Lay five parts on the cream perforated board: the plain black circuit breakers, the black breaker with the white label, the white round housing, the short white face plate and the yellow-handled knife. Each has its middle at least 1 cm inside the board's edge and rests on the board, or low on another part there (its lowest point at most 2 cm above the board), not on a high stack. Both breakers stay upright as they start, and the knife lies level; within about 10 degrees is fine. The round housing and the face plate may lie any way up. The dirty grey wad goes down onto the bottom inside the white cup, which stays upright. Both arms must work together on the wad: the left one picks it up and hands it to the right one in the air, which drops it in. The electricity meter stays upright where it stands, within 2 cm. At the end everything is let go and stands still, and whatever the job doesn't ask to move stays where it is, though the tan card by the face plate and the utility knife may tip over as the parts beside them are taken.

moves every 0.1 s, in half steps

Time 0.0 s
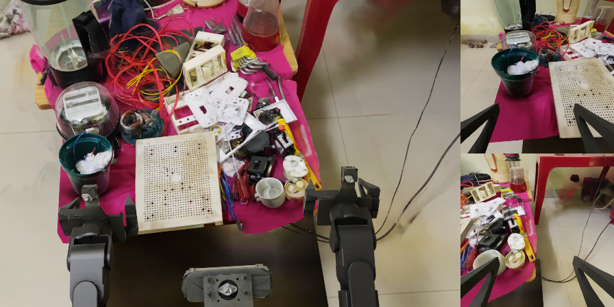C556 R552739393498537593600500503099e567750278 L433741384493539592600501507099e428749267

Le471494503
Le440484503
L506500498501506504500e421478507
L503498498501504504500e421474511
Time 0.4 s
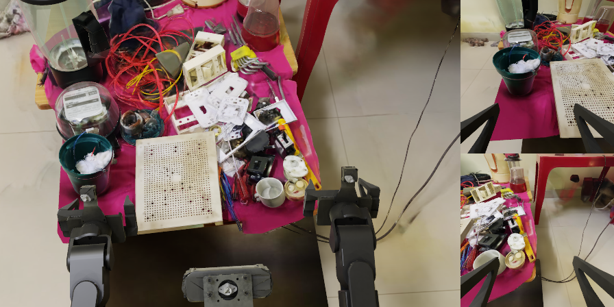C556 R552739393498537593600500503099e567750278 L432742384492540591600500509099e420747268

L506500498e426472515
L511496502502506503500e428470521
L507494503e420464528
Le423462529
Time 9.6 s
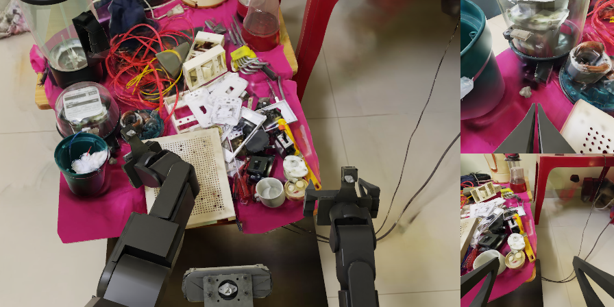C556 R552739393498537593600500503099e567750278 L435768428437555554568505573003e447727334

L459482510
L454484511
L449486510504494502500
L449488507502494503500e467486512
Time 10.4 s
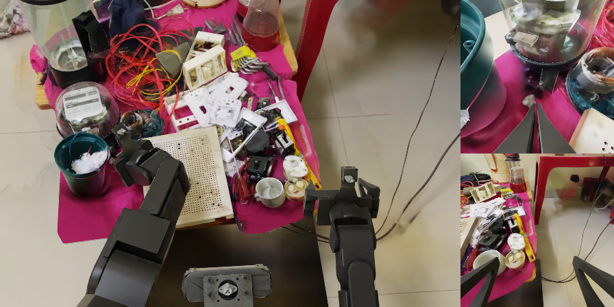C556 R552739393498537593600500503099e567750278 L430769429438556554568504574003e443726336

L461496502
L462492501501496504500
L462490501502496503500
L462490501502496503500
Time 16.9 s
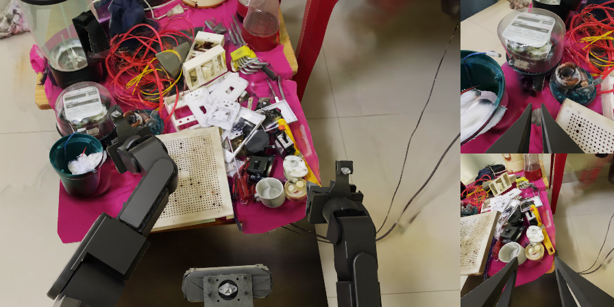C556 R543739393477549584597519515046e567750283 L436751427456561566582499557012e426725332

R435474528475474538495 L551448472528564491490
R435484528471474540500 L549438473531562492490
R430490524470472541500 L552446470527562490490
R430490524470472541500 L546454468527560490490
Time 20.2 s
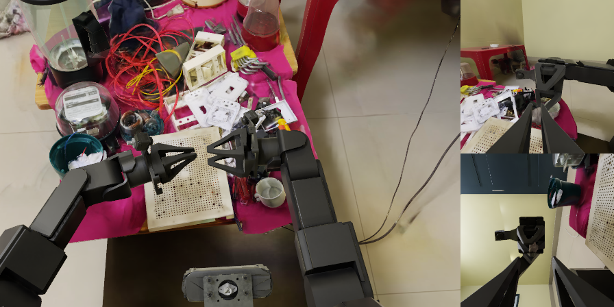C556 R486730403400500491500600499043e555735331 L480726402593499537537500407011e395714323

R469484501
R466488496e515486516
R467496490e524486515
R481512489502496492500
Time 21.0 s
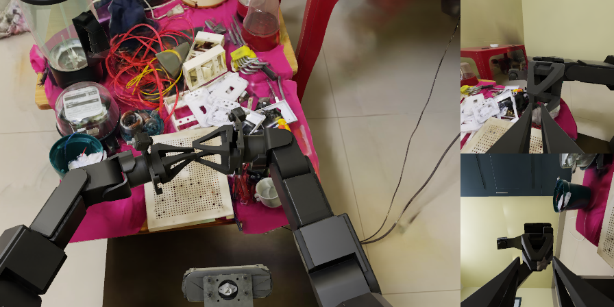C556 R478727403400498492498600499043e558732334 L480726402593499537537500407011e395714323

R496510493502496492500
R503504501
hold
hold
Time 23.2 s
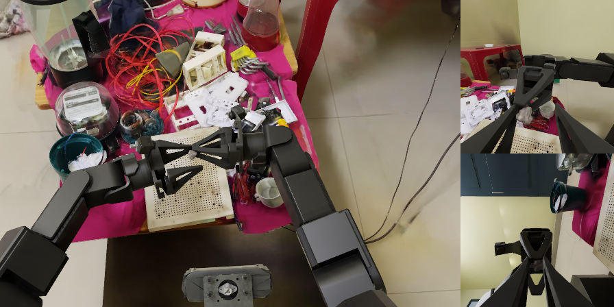C556 R479727404400500494500600500018e559730336 L482726400594499533533500406052e396715322

R497500492499496503491 L487506513498492501510
R496502491 L487506516498492501505
R496502491 L485504517498492501500
R496500491 L483502518499492503500
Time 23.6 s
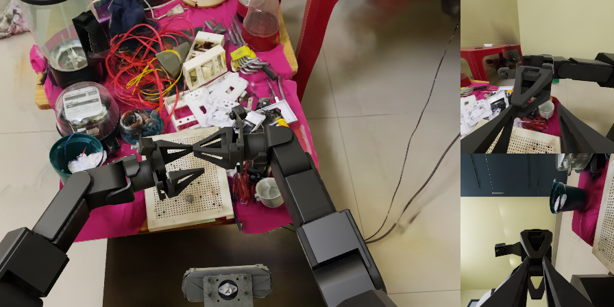C556 R479727405400500493501600500018e559730336 L483727399594499533533499406056e396715322

R496500491 L485502517499492503500
R496500491 L468502509498494501500
R493500490 L449502502498494501500
R495500492 L430514503496488508500
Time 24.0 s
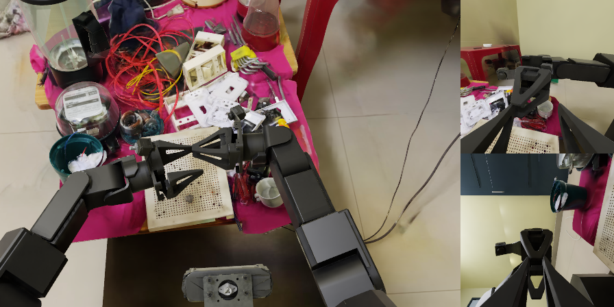C556 R478727404400500492500600500018e560730336 L482726398595499532532499405057e395715321

R497502495e517490508 L416520507490482514500
R522510497512492492490e539476520 L424530519484474523500
R550522500527484482490 L434546531478468531500
R568526513538480475500 L456544524475474531500
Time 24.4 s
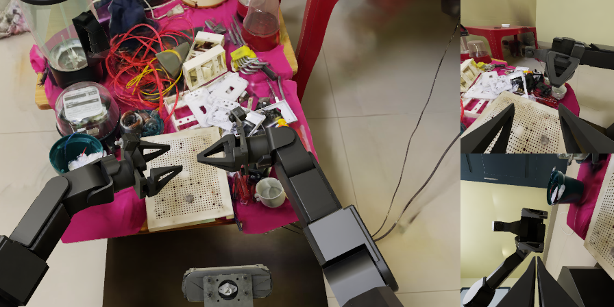C556 R483730401402507483505599513002e565727339 L469732404585519548550494414058e389713317

R565526512546472472506 L499534506478484524500
R565532508550470470505e549432549 L512530504479486523500
R574538511548472471500e551430545 L514538503475484524500
R583542510547470467500 L518536502477484523500
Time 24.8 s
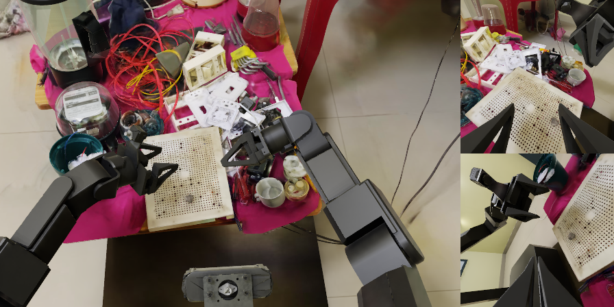C556 R496735401412536469516584552005e574715347 L466740408570543556565491425058e389713317

R576542510547472467500 L522530505478486521500
R565538508548470471500 L520530506478488524500
R568540508550470470500 L517532508478486524500
R564546510548472468500 L519522514479484523500
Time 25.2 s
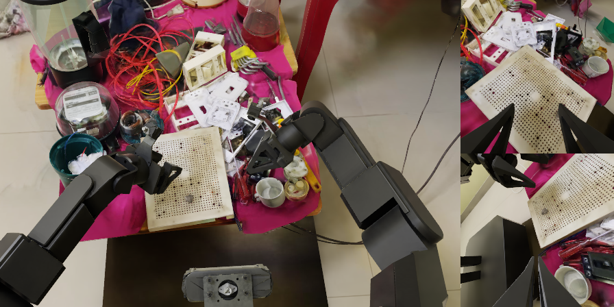C556 R509744402431565470515554583005e579706351 L466749410553565555577490437058e394714321

R555546507548470471500e524456515 L520524513479484526500
R544552505549470473500e522460515 L525528510479486526500
R546556508550468467500 L525532510478486524500
R530546502542472477500 L518534510479486523500
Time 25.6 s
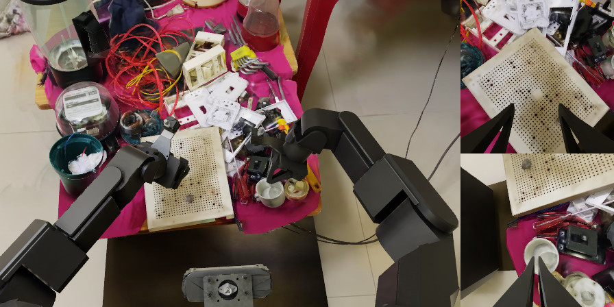C556 R520757404455588485504519598005e583701352 L469754412534580549586495449058e402715328

R506536498536474486500 L511534510483486521500
R494526494526478492500 L506528506487488516500
R490524488517484496500 L505522504489492512500
R488508493509492499500 L501516502491496508500
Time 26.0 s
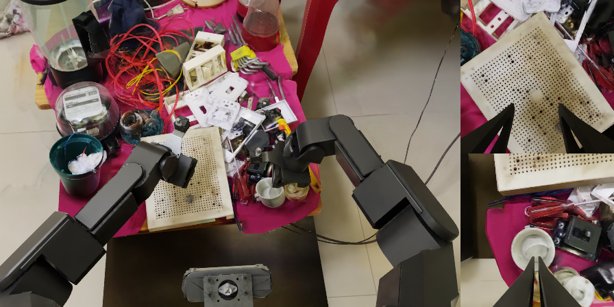C556 R523763404464593496492501600005e584704350 L470758413523587544590498456058e408715333

R483496492502496503500 L499508503496500505500
R488496496 L498506501
R489498495 L498506501
R491498497 L497506499
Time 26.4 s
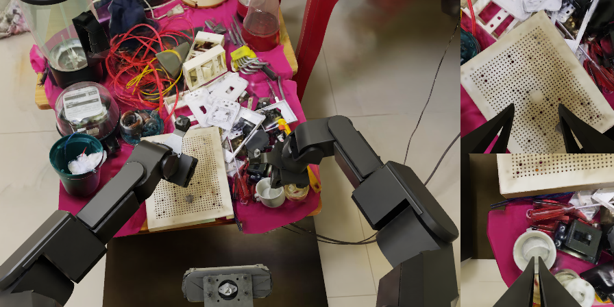C556 R522762404464593496492501600005e584704350 L470758413523587544590499456058e408715333

R489498495 L498506501
R491498497
R492500496
R495500496
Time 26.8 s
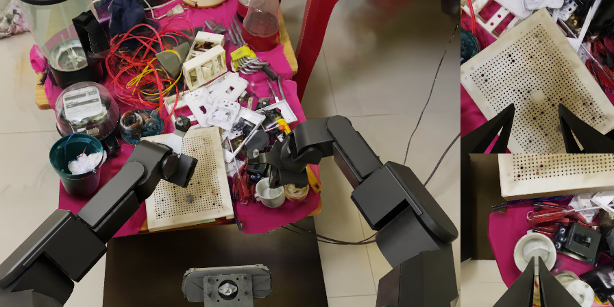C556 R521762404463593496491500600005e584705350 L470759414522588543590499456058e408714334

R496500498
hold
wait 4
L500514500
L501530502
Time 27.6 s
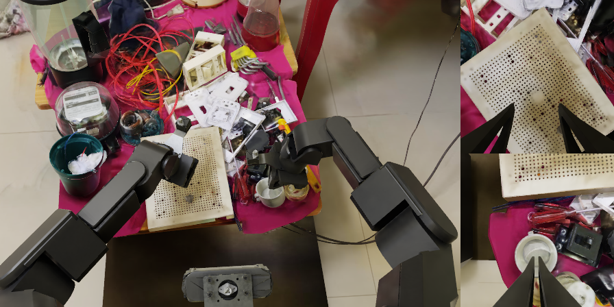C556 R521762403463593496491500600005e584705350 L470759414522587544590500456058e409715334

L500542500
L499544496
L497532495
L499528491
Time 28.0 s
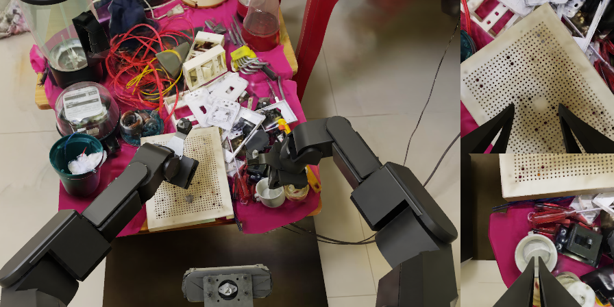C556 R521762403463593496491500600005e584705350 L470763416521587544590500456058e410715334

L501524490
L501522490
L501522490
L501524490
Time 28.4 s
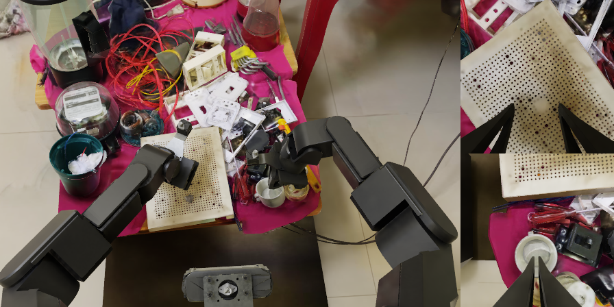C556 R521762403463593496491500600005e584705350 L470765416521587544590500456058e411715334

L497524485
L493524483497504499500
L488524482
L481522482498504501500
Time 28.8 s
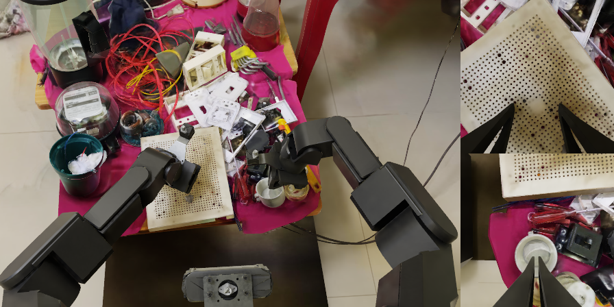C556 R521762403463593496491500600005e584705350 L472766415524587544588500453058e411716334

L479524483
L474524482
L472526475496502501500
L472526475
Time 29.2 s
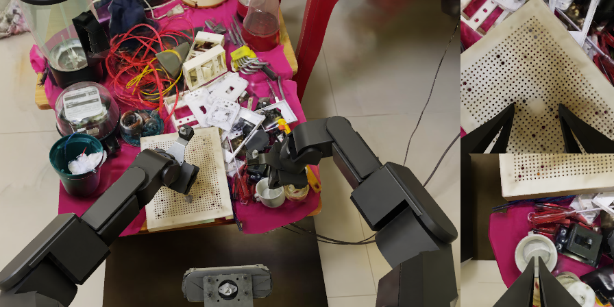C556 R521762403463593496491500600005e584705350 L471766415525586545587501450059e409716333

L469528478495500503500
L473528477494500502500
L473528477494498502500
L473528477492498503500
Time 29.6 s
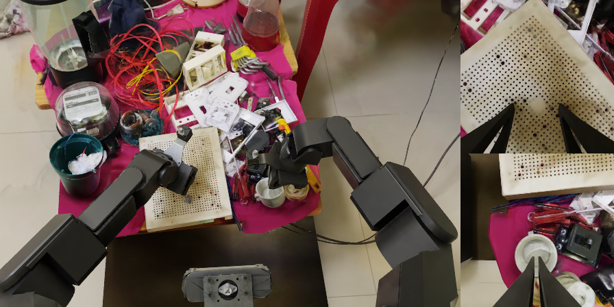C556 R521762403463593496491500600005e584705350 L470766415526585545586501449059e408716333

L476530478492498503500
L474530479492498503500
L500500500500500500500
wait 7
L495502496
L491504494500504500500
L486504490
L478504488500504500500
L478504488
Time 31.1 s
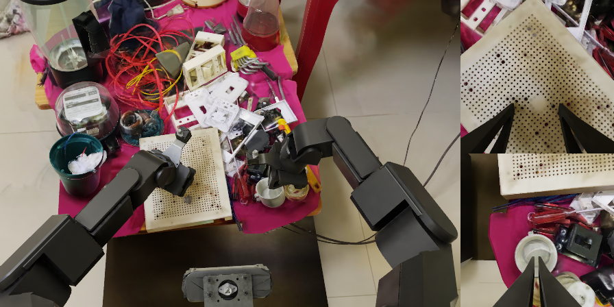C556 R521762403463593496491500600005e584705350 L469766414527585544584501446059e407715332

L477506487
L482506483498502501500
L486506485
L489506490
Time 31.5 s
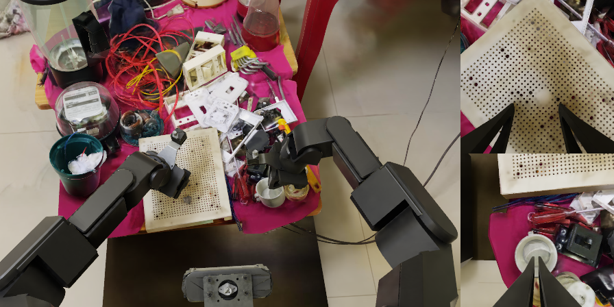C556 R521762403463593496491500600005e584705350 L467766413527586544584501446059e405715331

L495506492
L495506492
L495504492
L495506492
L497504495
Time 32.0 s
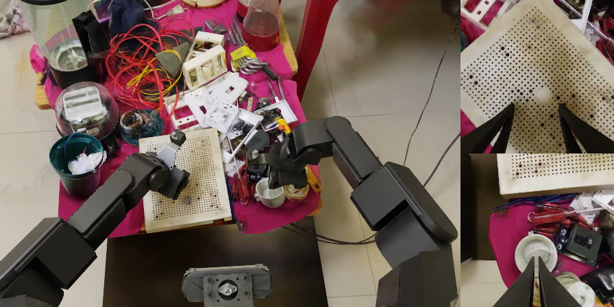C556 R521762403463593496491500600005e584705350 L466767412527585544584501445059e404715330

L498504497
L499504498
L499504498
L503478491500512500477
L508454483503526501477
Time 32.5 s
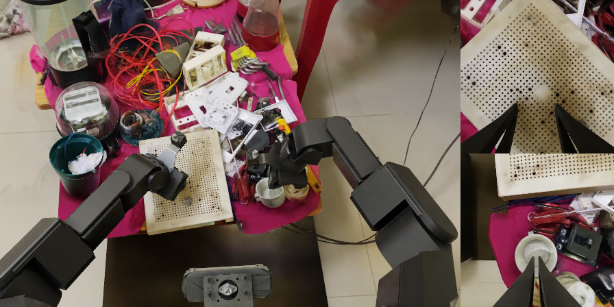C556 R521762403463593496491500600005e584705350 L467767411529586542582500443049e404715330

L524452463507534500487
L549452451511538498500
L559462452509536496500
L550474460508528497500
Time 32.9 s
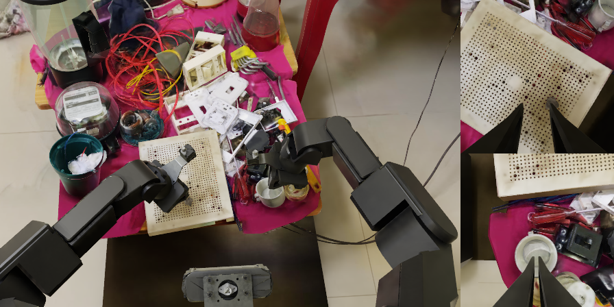C556 R521762403463593496491500600005e584705350 L471763399537586535566503425035e398712328

L527482482506512498500
L514482500504504499500
L513478508
L512478511506502498500
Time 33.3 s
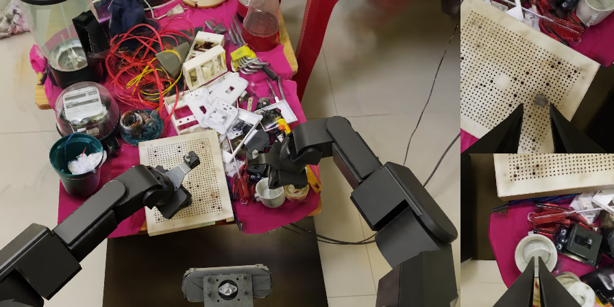C556 R521762403463593496491500600005e584705350 L473763397538586533563502423035e398713327

L512478511506502498500
L512478511505504497500
L511482510505502497500
L508486509
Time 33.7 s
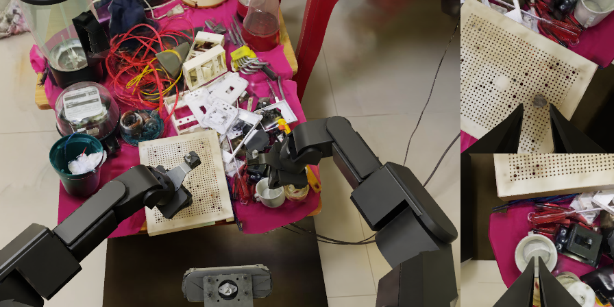C556 R521762403463593496491500600005e584705350 L473763397539586534563502422035e398713327

L509488506
L504490507
L501494504
L499496503
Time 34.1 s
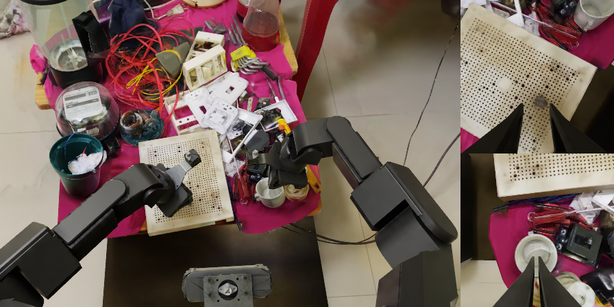C556 R521762403463593496491500600005e584705350 L474761397539585535563503422035e398712327

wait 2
L504510499
L509518499
L508526497
L508524495
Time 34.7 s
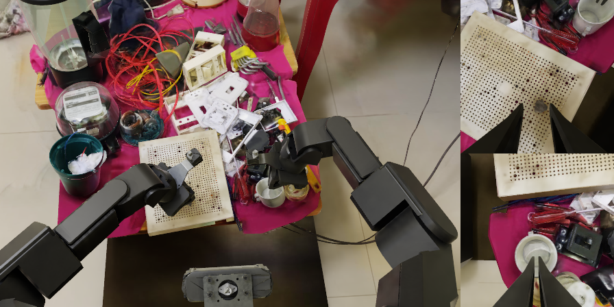C556 R521762403463593496491500600005e584705350 L475761398540584536562504422035e398713328

L502528496
L499534496
L501538494495500503500
L502534492495500503500
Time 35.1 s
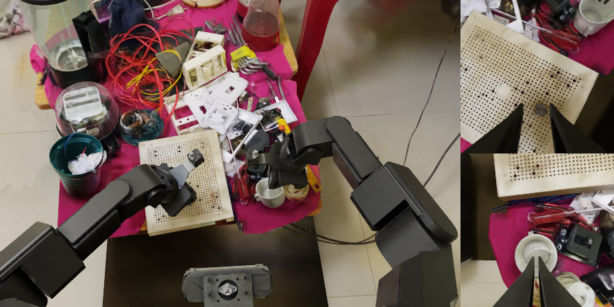C556 R521762403463593496491500600005e584705350 L476762399540584537562505422035e399713328

L499532491495498503500
L497534492
L499532491
L498530489494500502500
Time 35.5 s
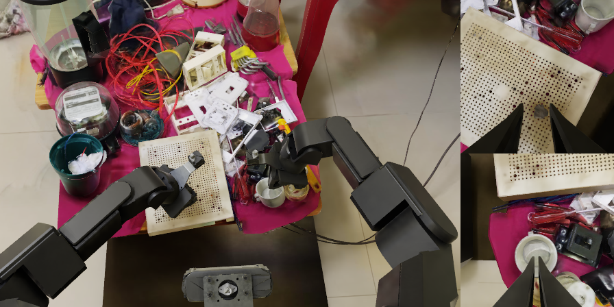C556 R521762403463593496491500600005e584705350 L476764399540584537562505422035e400713328

L499526491
L497524492
L497524492495498503500
L499522491
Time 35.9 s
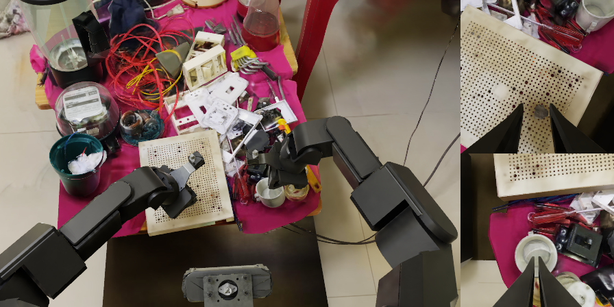C556 R521762403463593496491500600005e584705350 L476765399540584536562504422035e400713328

L502518492
L499512496
L497506499
hold
